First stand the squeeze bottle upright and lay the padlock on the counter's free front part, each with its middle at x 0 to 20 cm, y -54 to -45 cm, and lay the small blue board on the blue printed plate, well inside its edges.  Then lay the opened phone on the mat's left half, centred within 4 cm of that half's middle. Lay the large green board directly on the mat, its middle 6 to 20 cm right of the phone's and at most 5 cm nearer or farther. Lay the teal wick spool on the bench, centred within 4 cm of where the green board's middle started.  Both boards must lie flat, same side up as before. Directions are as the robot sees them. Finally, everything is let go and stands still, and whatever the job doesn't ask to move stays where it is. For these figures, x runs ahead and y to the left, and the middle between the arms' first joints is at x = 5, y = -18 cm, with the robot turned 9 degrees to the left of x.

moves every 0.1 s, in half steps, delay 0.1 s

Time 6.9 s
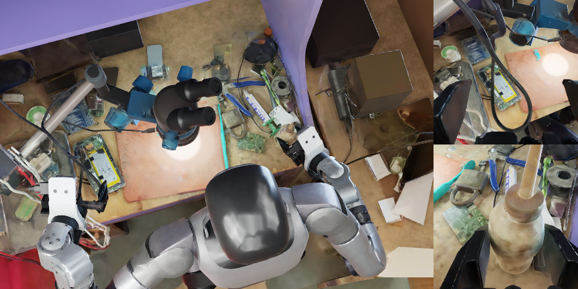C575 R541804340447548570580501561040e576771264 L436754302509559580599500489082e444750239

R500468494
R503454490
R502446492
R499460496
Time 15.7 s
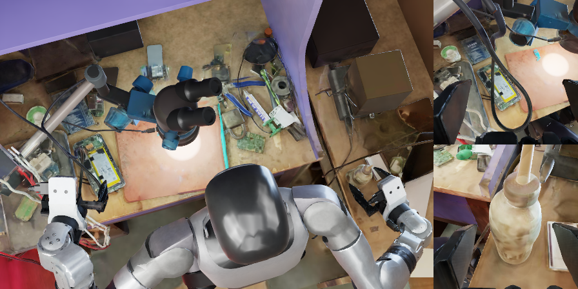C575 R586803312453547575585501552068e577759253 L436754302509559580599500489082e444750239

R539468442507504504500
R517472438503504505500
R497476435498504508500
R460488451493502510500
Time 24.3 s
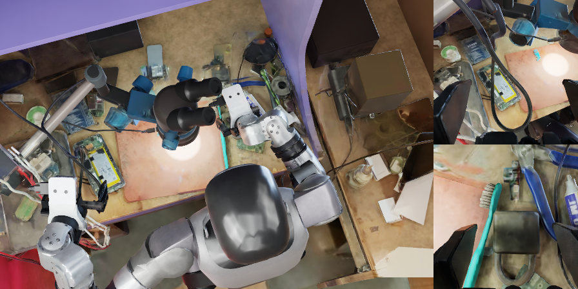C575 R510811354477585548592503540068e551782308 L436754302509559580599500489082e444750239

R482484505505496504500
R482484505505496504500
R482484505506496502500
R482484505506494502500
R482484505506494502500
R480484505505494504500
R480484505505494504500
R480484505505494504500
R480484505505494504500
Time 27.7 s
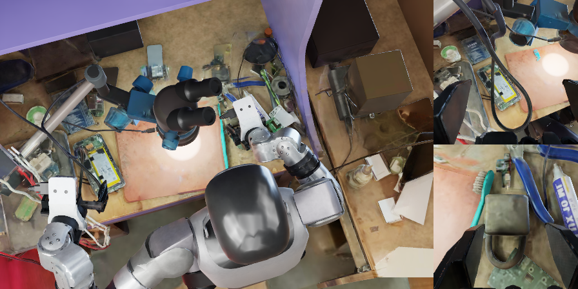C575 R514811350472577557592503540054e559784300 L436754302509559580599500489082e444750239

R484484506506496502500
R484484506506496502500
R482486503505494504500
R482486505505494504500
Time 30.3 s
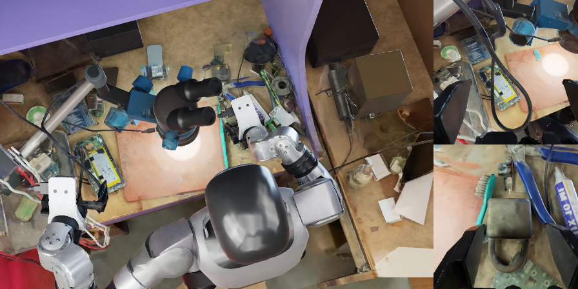C575 R513811350473577557592503539054e558784300 L436754302509559580599500489082e444750239

R482486505506496502500
R484486506506496502500
R484486504506496502500
R482486503505496504500
R482486503505496504500
R482486505505496504500
R484486506506496502500
R484486504506496502500
R482486505505494504500
R482486505505494504500
R484486506506496502500
R484486506506496502500
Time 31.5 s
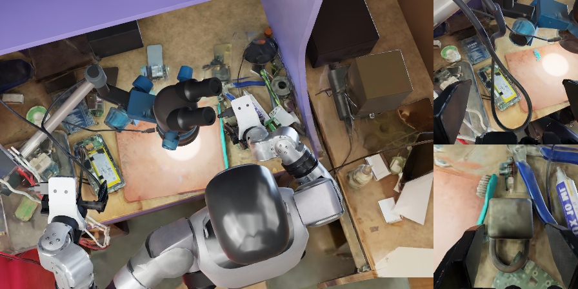C575 R513811350472577557592504540054e558784300 L436754302509559580599500489082e444750239

R484486506506496502500
R484486504506496502500
R484486504506496502500
R482486505506496502500
R482486505505494504500
R482486503505494504500
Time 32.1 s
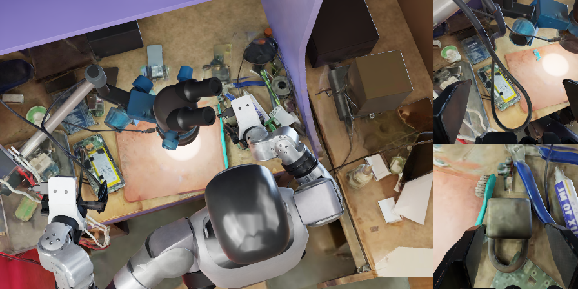C575 R513811350473577557592503539054e558784300 L436754302509559580599500489082e444750239

R479490507507494504500
R479496509509494505500
R481504507508494502500
R486506506506494502500
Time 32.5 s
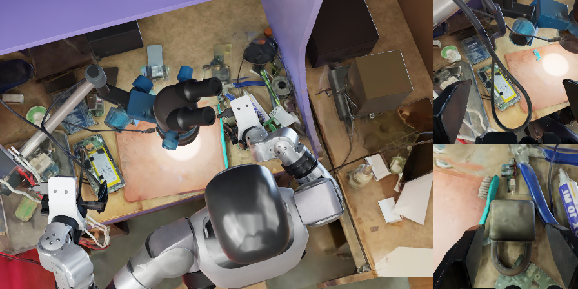C575 R512812350471576558591504540054e558784300 L436754302509559580599500489082e444750239

R484504506506496502500
R486502506506496502500
R484498506506496502500
R484494504506496502500
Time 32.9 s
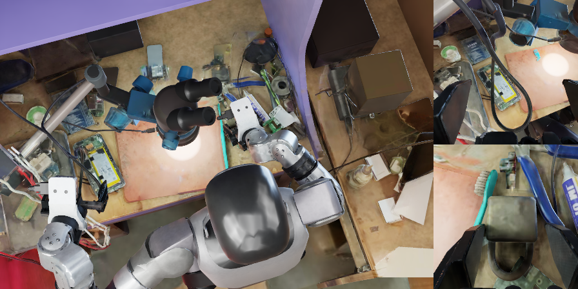C575 R512814351471576558591504541054e559784300 L436754302509559580599500489082e444750239

R486492504506496502500
R484490504505496504500
R484488506505496504460
R486488506504496501460
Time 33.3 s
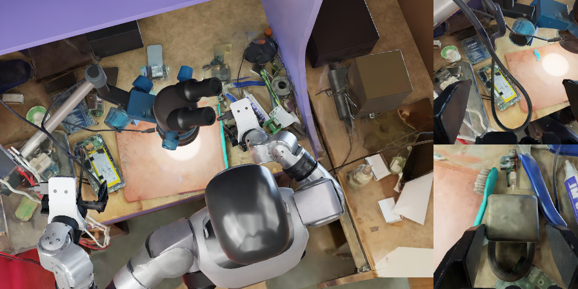C575 R512815350471576558591504541050e559784299 L436754302509559580599500489082e444750239

R488488507504496501460
R486488504504496501460
R486488504506496502460
R486476504506496502490
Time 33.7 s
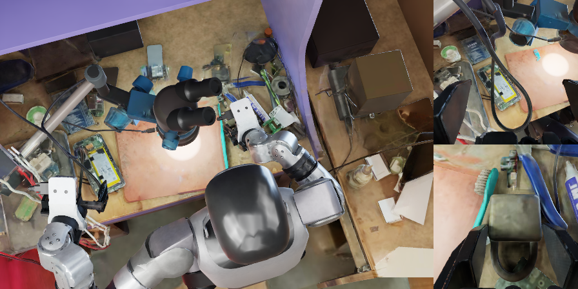C575 R512815351471576558591504541047e559784299 L436754302509559580599500489082e444750239

R486462504506496502490
R484448506506496502490
R479438509507496506490
R478452506507494506490
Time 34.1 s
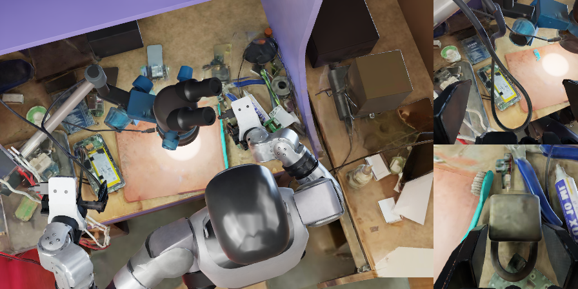C575 R513812351473577558592502540047e559784300 L436754302509559580599500489082e444750239

R480468505505494505490
R480478505505494504490
R479478507507494506490
R479480507507496506490
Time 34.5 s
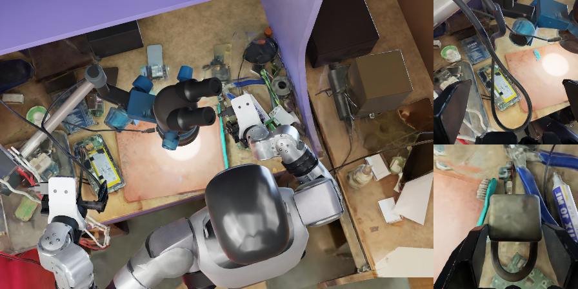C575 R513809351472577558591502540047e558784301 L436754302509559580599500489082e444750239

R479480507507496506490
R481480507507496504490
R481480507507496504490
R481480507507496504490
R479480507507496504490
R479480507507496504490
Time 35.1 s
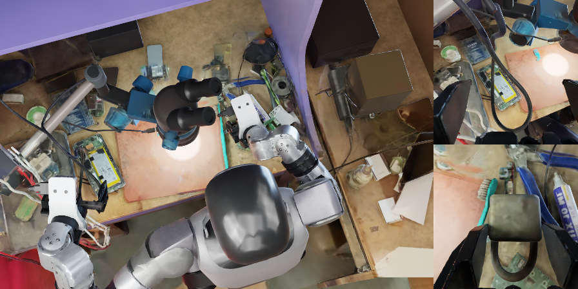C575 R513809351472577558591503541047e558784301 L436754302509559580599500489082e444750239

R484486504505496504490
R487486503505496504490
R486486504505496504490
R485486502
R487488503
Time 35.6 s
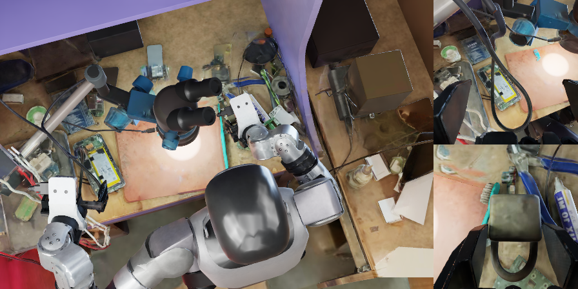C575 R512808351471576558591503542047e557784302 L436754302509559580599500489082e444750239

R487488503
R487488503
R487488503
R487488503
R489490503
R491492504
R493494502
R495494503
R495494503
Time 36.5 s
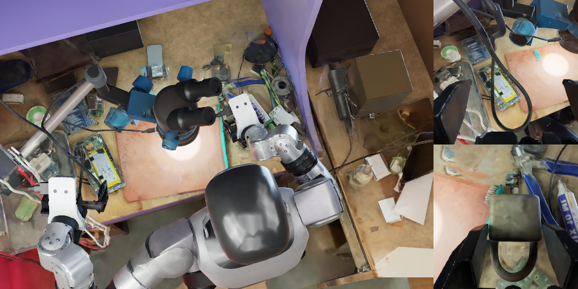C575 R511807351470575559590503542047e558784301 L436754302509559580599500489082e444750239

R514492487502502501490
R531492469
R548492453504502501490
R551488450506502502490
R540486459507502504490
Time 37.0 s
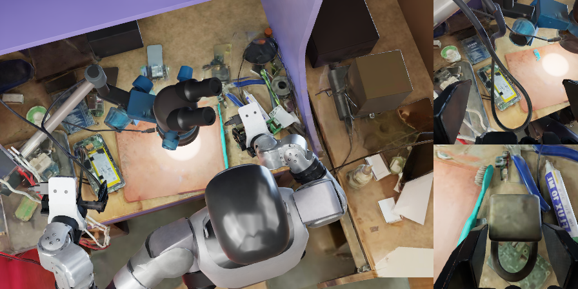C575 R518808344472576559591502540047e563784295 L436754302509559580599500489082e444750239

R539484463507502504490
R549486460508504502490
R545488465506504502490
R543486464508502502490
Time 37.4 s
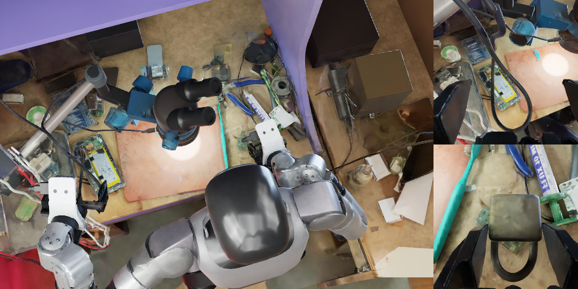C575 R527807335472575560592503539047e572780283 L436754302509559580599500489082e444750239

R549486460508502502490
R545486465508504500490
R541484466510502503490
R544484462510502503490e539408436
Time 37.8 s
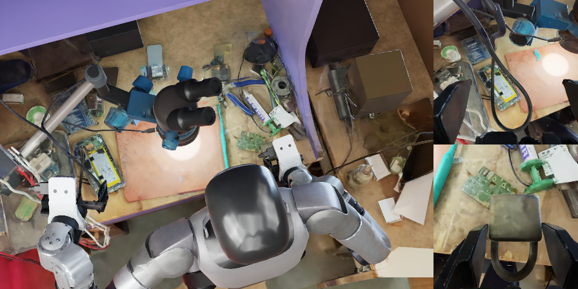C575 R535806327473574561593503537047e579770270 L436754302509559580599500489082e444750239

R543486464508500500490e533410447
R532478467511500505490
R536482460509500507490
R540488461506500500490
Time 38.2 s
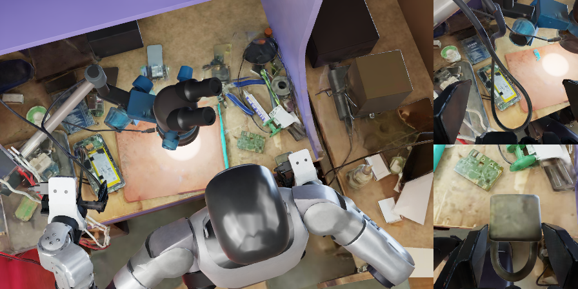C575 R544806318474573563594503535047e584755260 L436754302509559580599500489082e444750239

R542490462506498500490
R544492452e493422479
R542498452e494432486
R540496453502498501490
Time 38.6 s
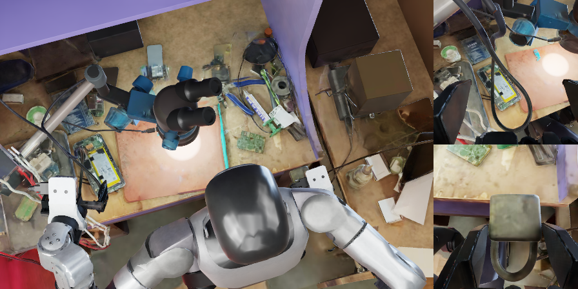C575 R552805310474573564594503535047e583740253 L436754302509559580599500489082e444750239

R545498444498498499490
R545500444
R548502447
R555504445498500499490
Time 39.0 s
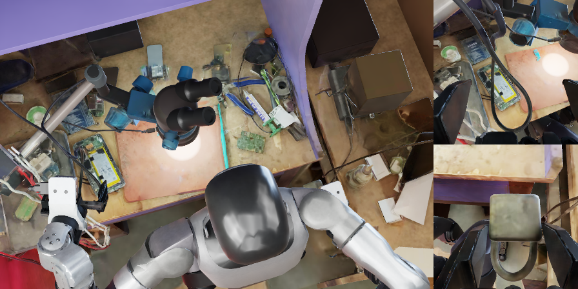C575 R559804302473572563593503535047e581732251 L436754302509559580599500489082e444750239

R552506446
R560506450494504498490
R571510453494506498490
R570510457492508498490
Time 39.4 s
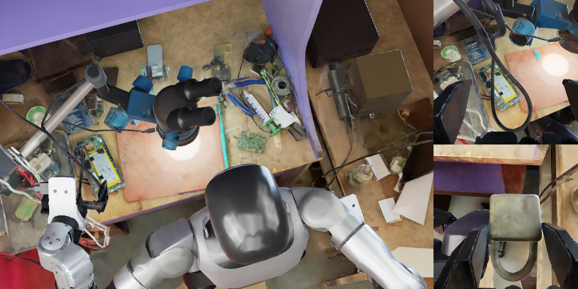C575 R567805295472572563593504536047e579731249 L436754302509559580599500489082e444750239

R573514468494510498490
R572514479496510499490
R574516481495510496490
R553508480493508494490
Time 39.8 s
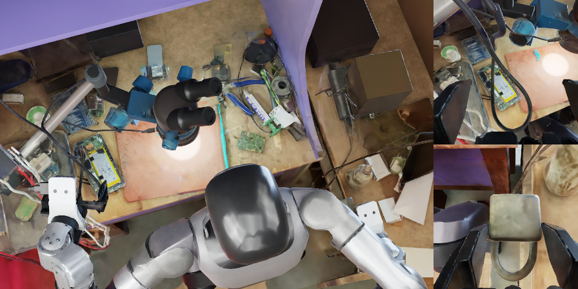C575 R577808292473572564594506533047e580734250 L436754302509559580599500489082e444750239

R545506481493506494490
R542506485495504496490
R545508486495506496490
R542506485495506496490
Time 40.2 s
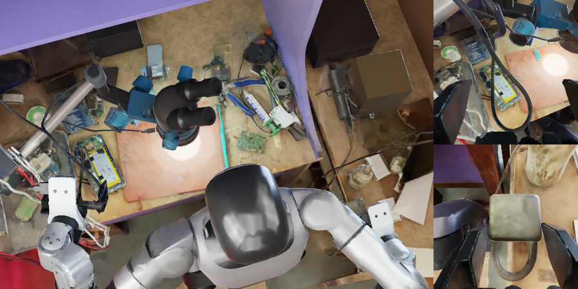C575 R583809292475572565595506531047e581736251 L436754302509559580599500489082e444750239

R536504483495506495490
R529502485495504495490
R529502485495504495490
R529502485495504496490
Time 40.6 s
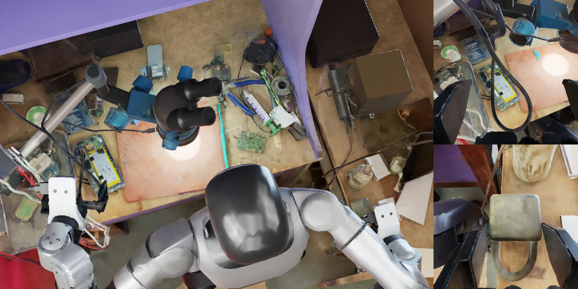C575 R586810292476572565595506530047e581738251 L436754302509559580599500489082e444750239

R533502484495504495490
R530500483493504494490
R525500484493504494490
R519498484495504496490e495496495
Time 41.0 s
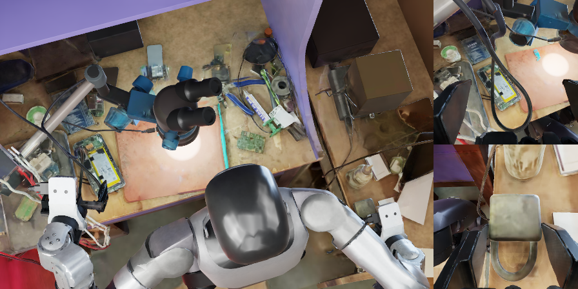C575 R588811293476572565596506529047e582740251 L436754302509559580599500489082e444750239

R519498483495504496490
R517498482495504495490
R516500481493502494490
R515500483493502494490
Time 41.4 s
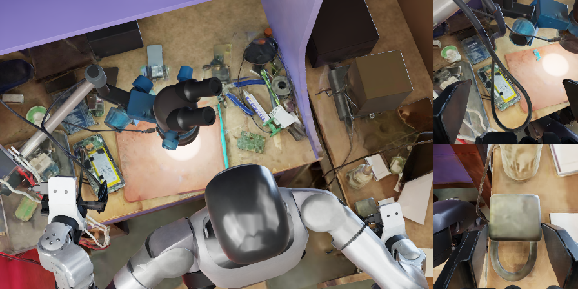C575 R589811293476571566596506528047e581740251 L436754302509559580599500489082e444750239

R516500481493502496490
R515500483493502496490
R515500483493502494490
R515500483493502494490
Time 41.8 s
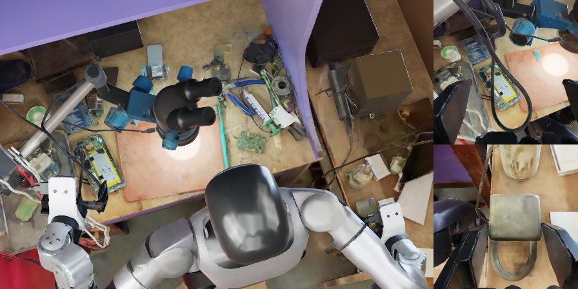C575 R589811293476572566596506528047e581740251 L436754302509559580599500489082e444750239

R513498483495500495490
R513498483493500496490
R513498483493502496490
R513500483493502496490
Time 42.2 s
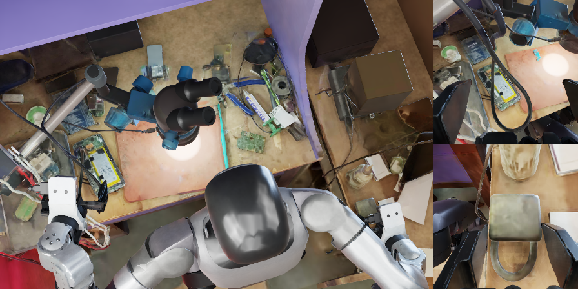C575 R589811293477572566596506528047e581740251 L436754302509559580599500489082e444750239

R514500481493502494490
R516500480493502494490
R516500481495502495490
R516498481495502495490
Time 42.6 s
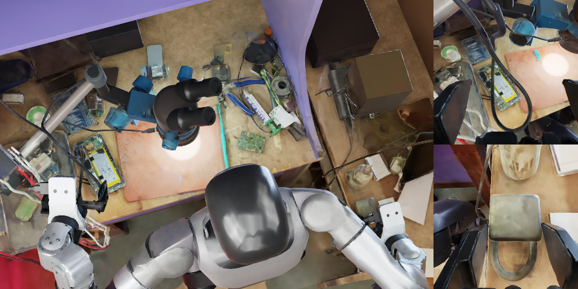C575 R589811293477572566596506528047e581740251 L436754302509559580599500489082e444750239

R514498481495502496490
R514498481493502496490
R514500481493502494490
R516500481493502494490
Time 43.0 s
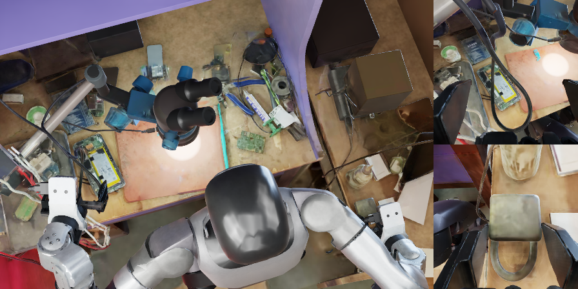C575 R589811293476572566596506528047e581740251 L436754302509559580599500489082e444750239

R514500481493502494490
R514498481493502496490
R514498481493502496490
R517504478493502496490
R518510474491502493490
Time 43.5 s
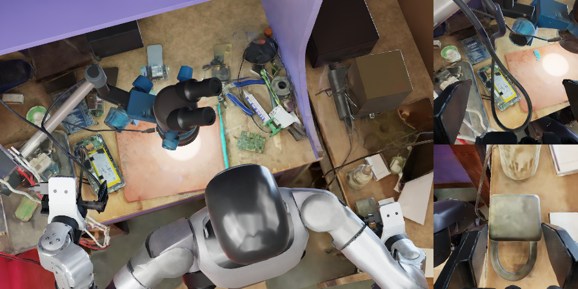C575 R589811293477572566596506528047e581740251 L436754302509559580599500489082e444750239

R520512472490502493490
R519512470490502493490
R520514472490502493490
R518510474491502493490
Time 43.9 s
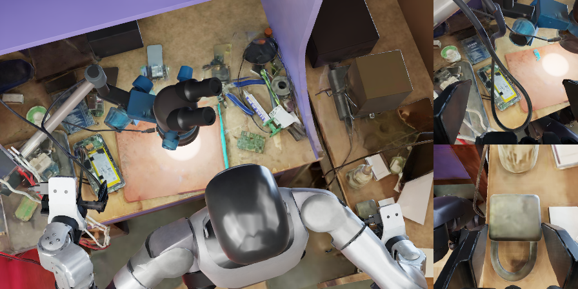C575 R590813292477573565596505528047e581741251 L436754302509559580599500489082e444750239

R515506475491502495490
R515504475493502496490
R515502477493502496490
R513502477493502496490
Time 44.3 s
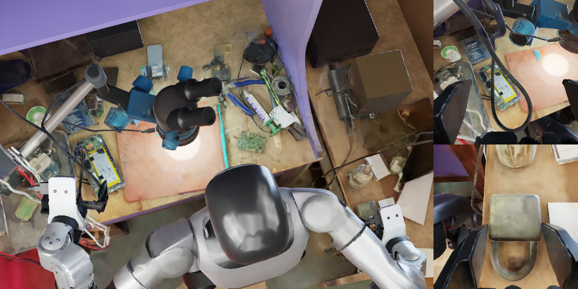C575 R591814291478573565596505528047e581742251 L436754302509559580599500489082e444750239

R513502477491502495514
R513502477491502495511
R513502477491504495508
R515502477491504495500
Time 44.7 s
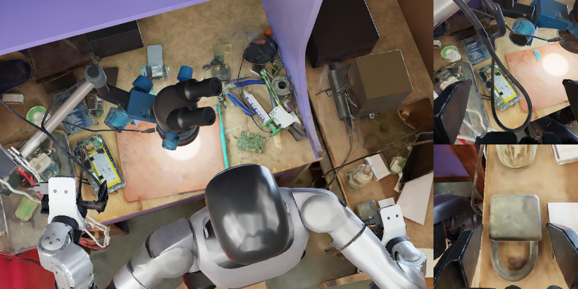C575 R591814291478573565596505528057e581743251 L436754302509559580599500489082e444750239

R513502477491502495500
R513502475491502495500
R513502475491502495500
R513502475491502495500
R513502477491502495500
R513502477491502495500
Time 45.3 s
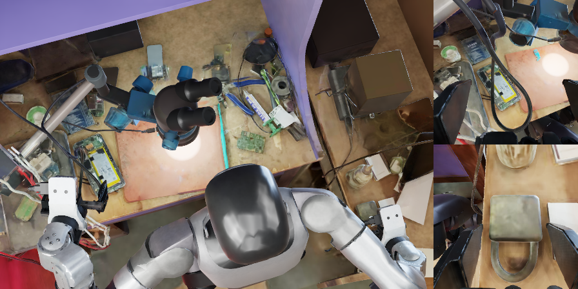C575 R591814291478573564596505528057e581743251 L436754302509559580599500489082e444750239

R512502480493502496500
R511502482495502496500
R511502482495502496500
R511502484495502496500
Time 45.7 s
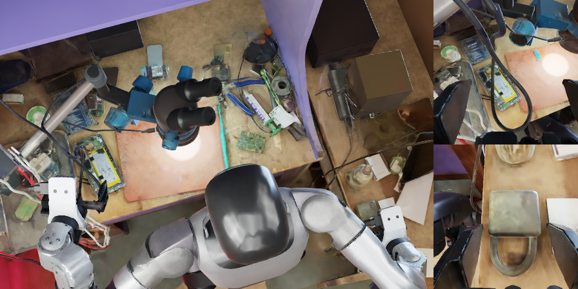C575 R591814290479574564596504527057e581742251 L436754302509559580599500489082e444750239

R508502486
R508502486
R508502488
R508500486
R508500488
R508500488
R508502486
R508502486494502498500
R508502486494502498500
R508500486
R508502486
R508502486
R508502486
R508502486494502498500
R508502486
R508502486495502496500
R508502488
R508478488 L521504483496508501491
R506454485 L541510464494518500491
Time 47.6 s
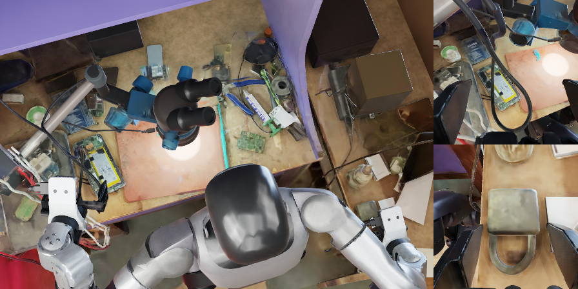C575 R591814290479574564596504527057e581741251 L437754301509559580599500489080e444750238

R488450492497498497500 L557514451491524504483
R470460502501496498500 L559512452492526506487
R462474502501494498500 L554510461493526504493e548488455
R448484500499490496508 L555524467492526500492e546494461
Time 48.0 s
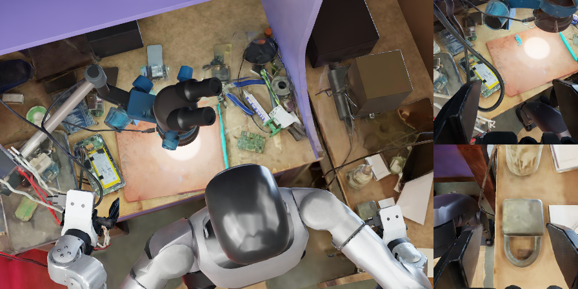C575 R588806289479575563596504528057e580733250 L446757293519564574597499477063e450750231

R435492501499486496508 L563534476493532496493
R435498496499488498500 L559536483493530494500
R435500503499488498500 L555546488490528491500
R431500508501488498500 L554556494487528488500e520502489
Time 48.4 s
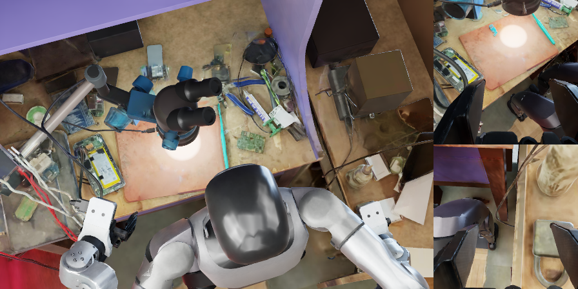C575 R577804292475573563593501535064e579730249 L456762289532567567592495461056e457751226

R437500510501488498500 L547552496489526489500e517496490
R441502517500490500505 L546556500489524487500
R441504527502490501505 L546562507490524485500
R446504529501490502500e501516498 L543560508488522484500
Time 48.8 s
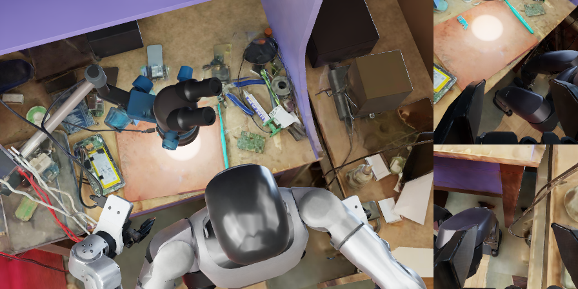C575 R566804296471571564591500542067e578730249 L464771288547568556584485448056e459752226

R448504531501488502500 L539562515489520487500e480502513
R449504540503490503500 L538566521493516488500e476504518
R454502537503490503500 L533562522495514488500
R452504537501488502500 L522560531501504490500
